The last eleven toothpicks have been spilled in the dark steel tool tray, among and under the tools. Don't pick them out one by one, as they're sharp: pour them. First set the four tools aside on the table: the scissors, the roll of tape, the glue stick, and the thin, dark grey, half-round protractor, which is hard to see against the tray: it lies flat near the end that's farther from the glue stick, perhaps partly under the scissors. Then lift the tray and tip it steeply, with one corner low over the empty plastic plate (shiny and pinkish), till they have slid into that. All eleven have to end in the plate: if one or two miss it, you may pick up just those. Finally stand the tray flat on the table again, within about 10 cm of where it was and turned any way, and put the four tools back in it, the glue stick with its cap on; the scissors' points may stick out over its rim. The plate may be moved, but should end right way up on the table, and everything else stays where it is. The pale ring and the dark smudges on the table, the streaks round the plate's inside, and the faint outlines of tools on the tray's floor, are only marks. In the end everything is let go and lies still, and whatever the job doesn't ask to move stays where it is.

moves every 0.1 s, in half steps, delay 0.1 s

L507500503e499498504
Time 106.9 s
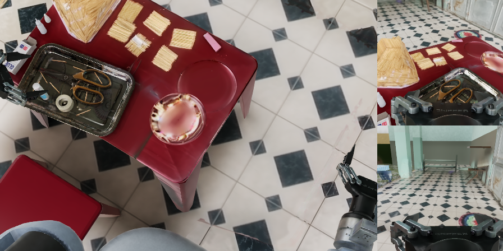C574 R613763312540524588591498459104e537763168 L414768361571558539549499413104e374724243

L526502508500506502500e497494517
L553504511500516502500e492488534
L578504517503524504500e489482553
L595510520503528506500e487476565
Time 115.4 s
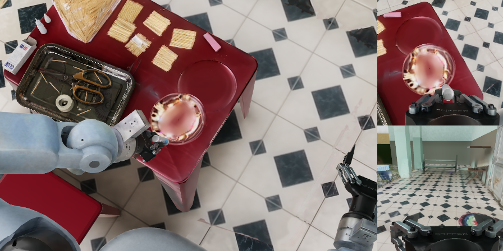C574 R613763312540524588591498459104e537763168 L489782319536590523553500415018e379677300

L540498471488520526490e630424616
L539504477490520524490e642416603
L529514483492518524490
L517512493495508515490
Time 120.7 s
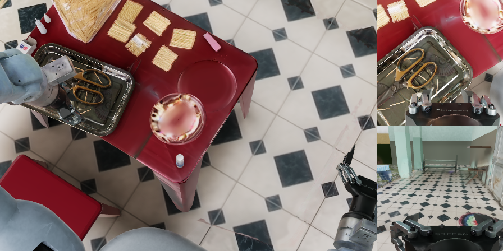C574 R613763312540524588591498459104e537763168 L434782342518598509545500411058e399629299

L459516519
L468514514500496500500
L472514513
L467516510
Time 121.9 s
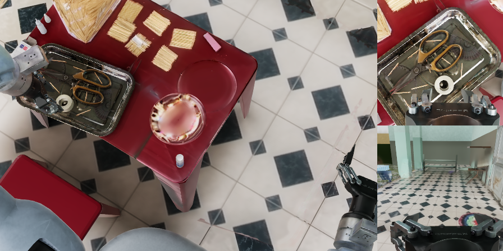C574 R613763312540524588591498459104e537763168 L418788349518598510548500412058e396635301

L496504499
L500504498
L500504498
L500504498
L501504496
hold
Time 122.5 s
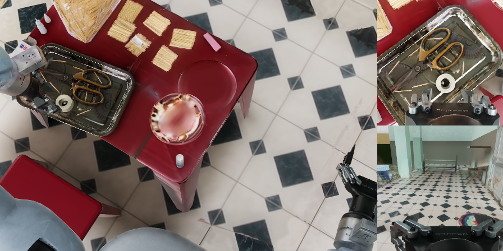C574 R613763312540524588591498459104e537763168 L418788349518598509548500412058e396635302

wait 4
L505516503
L509530505
L509532507500498500500
L507524507
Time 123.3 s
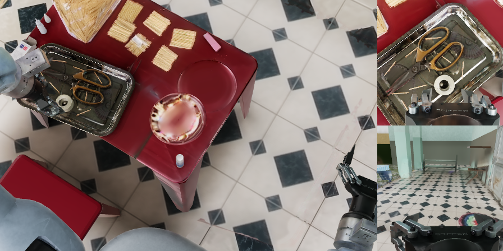C574 R613763312540524588591498459104e537763168 L419792349518598509548499412058e394639303

L505518507
L503516506
L503514506
L503512506
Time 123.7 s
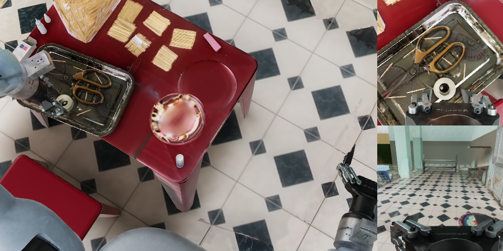C574 R613763312540524588591498459104e537763168 L420796350518598509548499412058e393643304

L503512506
L501512506
L501508504502500502472
L499502504502500502472
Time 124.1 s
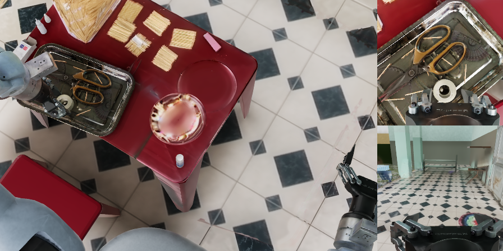C574 R613763312540524588591498459104e537763168 L421799351518598510548500412055e392645305

L502500500500500500480
L502498500500500500488
L502498500500500500488
L502500500500500500488
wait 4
L508462497
L515426491
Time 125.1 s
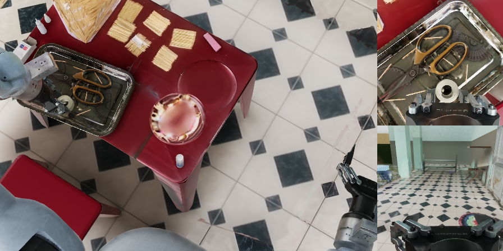C574 R613763312540524588591498459104e537763168 L421798350518598510548500413043e392644305

L536438484
L554474470
L560492459
L565492466
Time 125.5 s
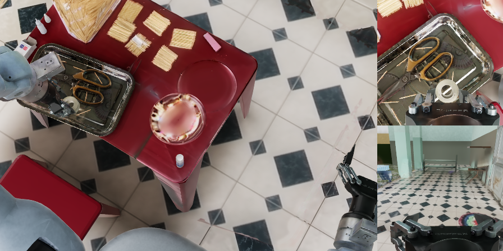C574 R613763312540524588591498459104e537763168 L429789346517598510549500413043e396636302

L567494466
L571496463
L543498476
L542500474
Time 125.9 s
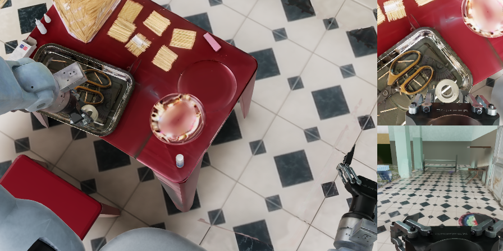C574 R613763312540524588591498459104e537763168 L441788340518598510548501412043e396636302

L552500471
L570498457
L544500472
L544502474
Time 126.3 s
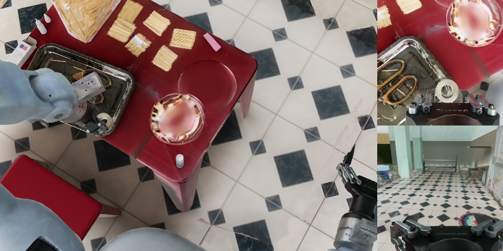C574 R613763312540524588591498459104e537763168 L451788334518598510548501412043e395638304

L552502471
L568500460
L544500474
L544502474e524504524
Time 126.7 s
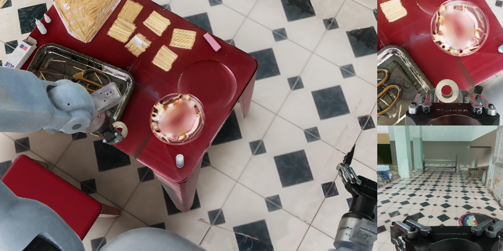C574 R613763312540524588591498459104e537763168 L460788329518598510548501413043e395642306

L552502471e536504534
L566502458
L542502472
L542506474
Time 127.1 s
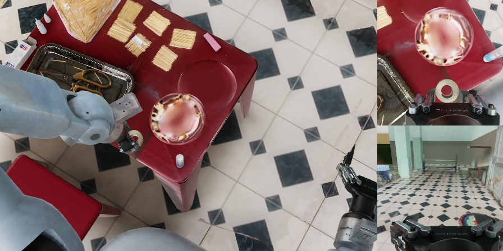C574 R613763312540524588591498459104e537763168 L470788323518598510549500413043e401644312

L548508473e552508540
L555508468e560506542
L535508478
L518520489
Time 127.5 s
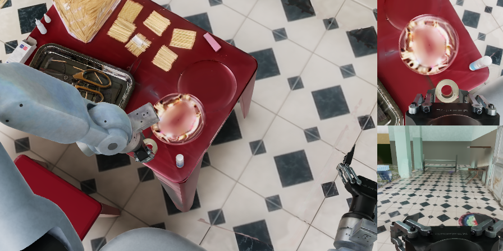C574 R613763312540524588591498459104e537763168 L479789318518598510549500413043e408646318

L509528494
L504530497
L502526502
L503522504
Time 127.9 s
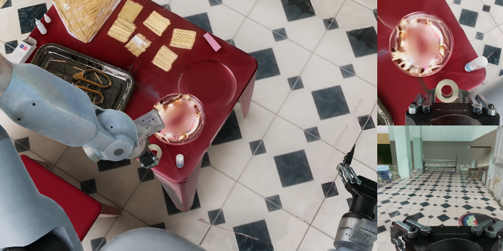C574 R613763312540524588591498459104e537763168 L481794316518598510548500412043e413650322

L503518504
L503516504
L503514504
L503516504
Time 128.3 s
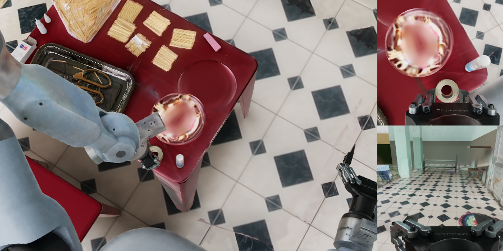C574 R613763312540524588591498459104e537763168 L482797316518598510548500412043e415652324

L503512504
L501506504
L501502506
L501500506
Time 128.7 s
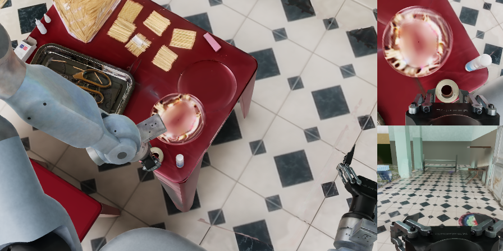C574 R613763312540524588591498459104e537763168 L482799315518598510548500412043e416653325

L501500506
L501500504
hold
hold
hold
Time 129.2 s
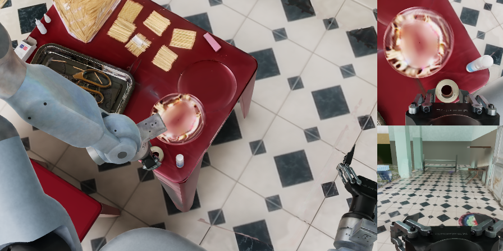C574 R613763312540524588591498459104e537763168 L482799316518598510548500412043e416653325

hold
L500500500500500500518
L500500500500500500518
L500500500500500500514
L500500500500500500505
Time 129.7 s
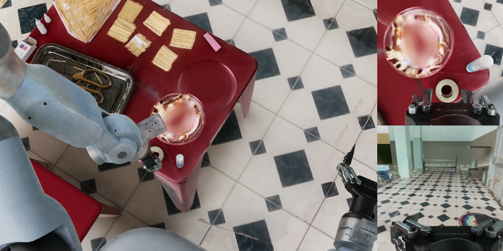C574 R613763312540524588591498459104e537763168 L482799316518598510548500412057e416653325

hold
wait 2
L496460503
L493422505
L477430522500508498496
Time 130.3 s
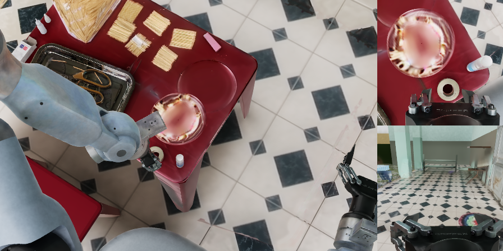C574 R613763312540524588591498459104e537763168 L481794317517598510548501412060e414651323

L458460538500516498500
L454482536500512500500
L452490541500510500494e495460472
L446496542500516500495e506456477
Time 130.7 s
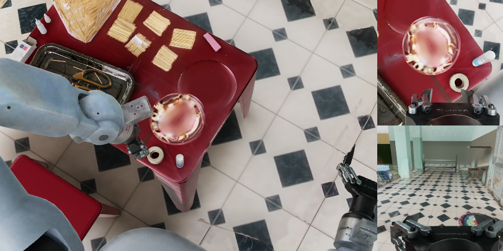C574 R613763312540524588591498459104e537763168 L475787322520598508539499408056e404642314

L436498554502516502500
L438498551500516502494
L438496551500516502495
L438496551502516500500
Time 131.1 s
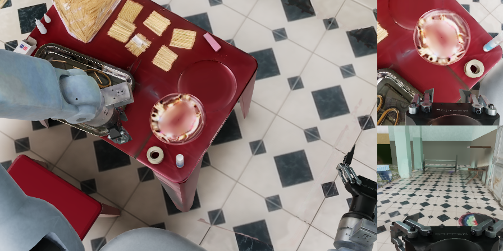C574 R613763312540524588591498459104e537763168 L464786331521598505525499403050e405636310

L438498551500516500495
L436500552500516502495
L438500553502516502500
L437500549500516500500
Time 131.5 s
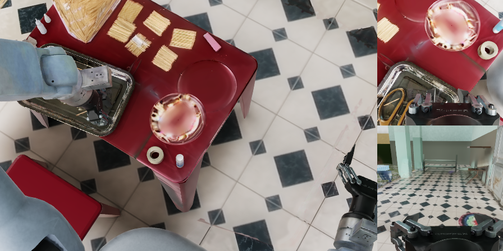C574 R613763312540524588591498459104e537763168 L453786340522598502512500401044e405634309

L436502550500518500500
L436504550500516502500
L437506545500516502495
L437508547500516500495
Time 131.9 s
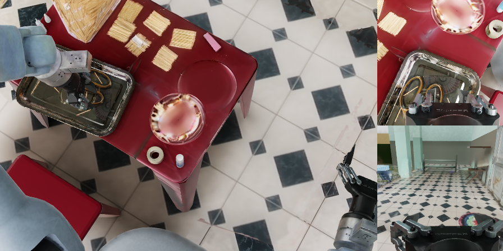C574 R613763312540524588591498459104e537763168 L442785350522597500498500400043e405635309

L435508546500516500500
L435510546500516502500
L437510545500516502500
L445510544500516500500
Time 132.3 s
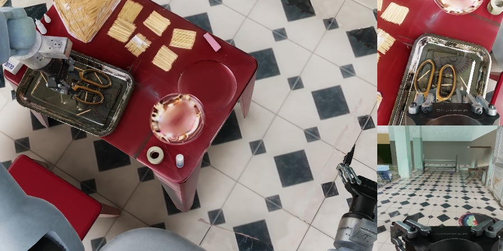C574 R613763312540524588591498459104e537763168 L430787359522597497484500401039e404639312

L462508529500508500500
L470506524500506500500
L473506519498510500500
L471506521500508502500
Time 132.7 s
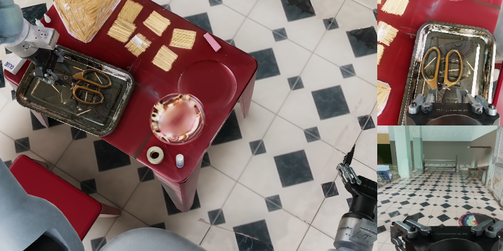C574 R613763312540524588591498459104e537763168 L423788365522597495476500403039e403644314

L477506518500506500500
L482504511
L481504509500502500500
L485504507500504500500
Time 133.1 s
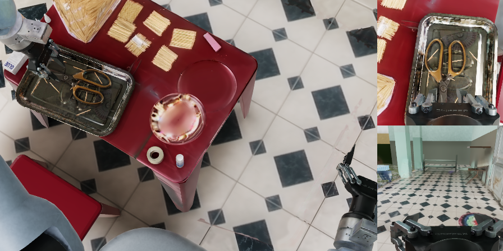C574 R613763312540524588591498459104e537763168 L419788369522597494472501404039e403647315

L487504506
L487504506498504500500
L487504506
L490504504
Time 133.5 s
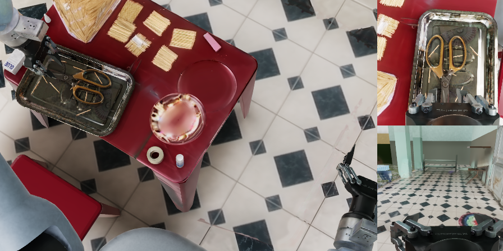C574 R613763312540524588591498459104e537763168 L416788371521597493469500405039e403648316

L496504499
L499502496
L499502496
L499502496
L499502496
L499502496
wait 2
L504518497
L509532494
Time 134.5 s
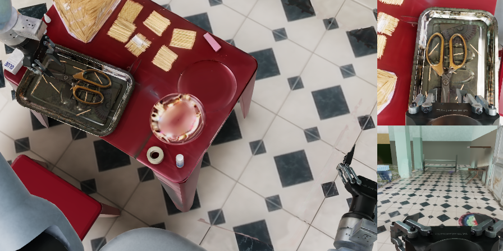C574 R613763312540524588591498459104e537763168 L416789371521597493469500405039e403650317

L509536494
L508530497
L506524499
L504518501
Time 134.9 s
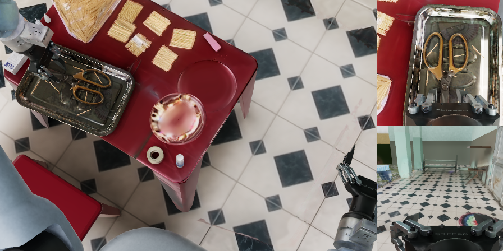C574 R613763312540524588591498459104e537763168 L418795370521597493469500405039e404653319

L502516502502498502500
L502514502
L506514497
L506514499
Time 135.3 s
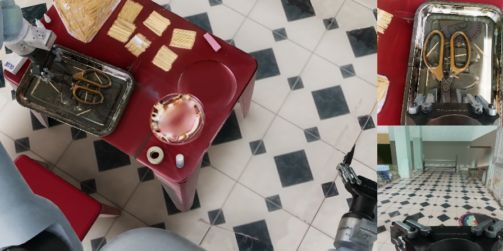C574 R613763312540524588591498459104e537763168 L418799370521598494470500405039e405654320

L504510499
L500504502500500500462
L500504502500500500462
L500504502500500500473
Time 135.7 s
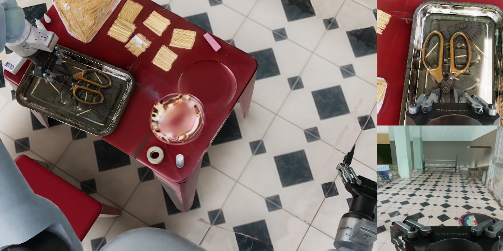C574 R613763312540524588591498459104e537763168 L419800369521597493469500405025e405655320

L498502500500498500479
L498502500500498500478
L498502500500500500478
hold
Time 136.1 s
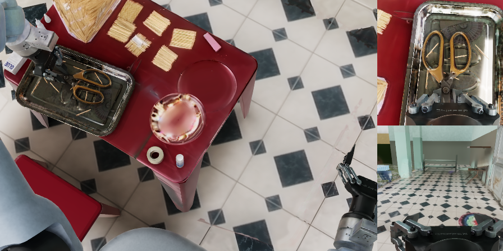C574 R613763312540524588591498459104e537763168 L419800370521597493469500405023e405656320

hold
hold
hold
L502460500
L506418499500498502490
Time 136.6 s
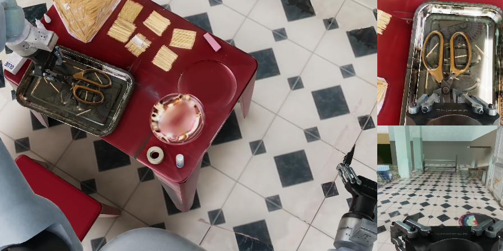C574 R613763312540524588591498459104e537763168 L419798368521597492470499405023e405653319

L538424508502494500490
L566452509504492497490
L559478498500494498490
L563486501500494500490
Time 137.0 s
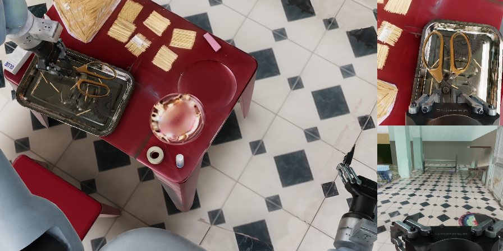C574 R613763312540524588591498459104e537763168 L426788369521598494474500403023e406646317

L572492504502492500490
L584494502502492498490
L550496497
L551496499500496500490
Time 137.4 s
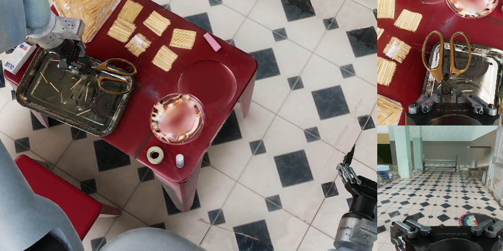C574 R613763312540524588591498459104e537763168 L439787370522597496480500402023e410644318

L561498502500490502490
L581496500500492500490
L551496499
L551498499500496498490
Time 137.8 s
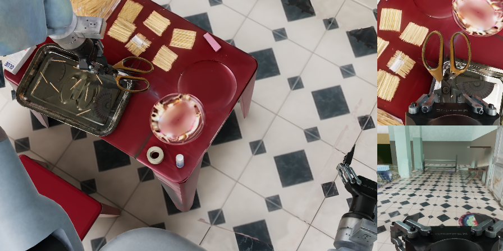C574 R613763312540524588591498459104e537763168 L450787370522598497486500401023e415643320

L562498504500490500490
L582496502500492500490
L553496501
L550500497500496500490
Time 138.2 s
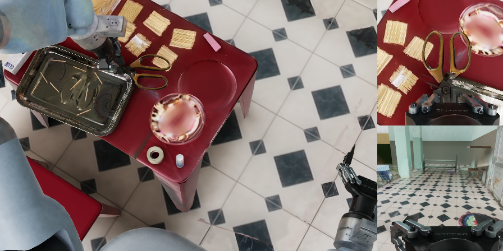C574 R613763312540524588591498459104e537763168 L461786370522598498491500400023e420643322

L561500500500490500490
L581496500500492498490
L551496501
L549500500502496500490
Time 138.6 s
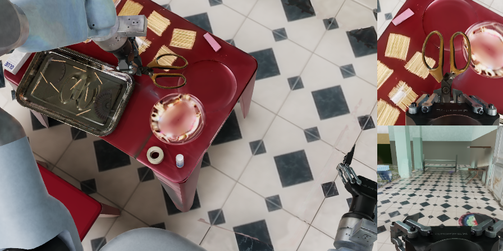C574 R613763312540524588591498459104e537763168 L473786370522597499497499400023e425643324

L562500504502490500490
L583498498500492500490
L551498499
L549498502500496500490
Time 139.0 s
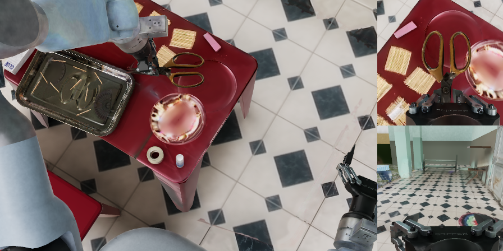C574 R613763312540524588591498459104e537763168 L484787370522598500503500400023e431644326

L560500506500490500490
L582498504502492498490
L551498503
L547508502500496500490
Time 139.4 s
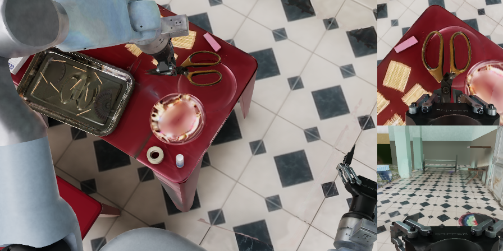C574 R613763312540524588591498459104e537763168 L496787370522597502509500400023e438645328

L554516505500492502490
L561516502502494500490
L533524502
L511532502
